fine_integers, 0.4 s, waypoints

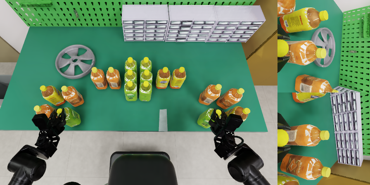R 390 -407 213, 86 -22 -45, -25 -97 0, 31. L 367 446 214, 88 14 -45, 16 -99 1, 31. Camera 151 5 1034, 38 2 -92, 3 -100 -1
38977,-40658,21321,25505,-3233,15619,3062,36741,44604,21416,-26026,-2196,-15963,3050

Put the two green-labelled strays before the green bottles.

41574,-25409,23904,26815,932,16991,0,40088,29865,24033,-26482,-172,-16811,0
